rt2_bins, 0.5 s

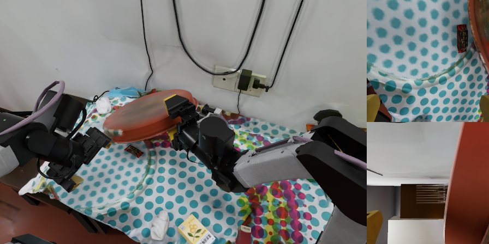R 349 37 204, 79 61 -2, -1 -3 -100, 90. L 226 231 154, 36 -14 -92, 73 -58 37, 94. Camera -97 -6 674, 66 1 -75, 1 -100 0

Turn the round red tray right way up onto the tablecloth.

0 114 148 168 138 113 107 12 121 139 115 133 132 120 0
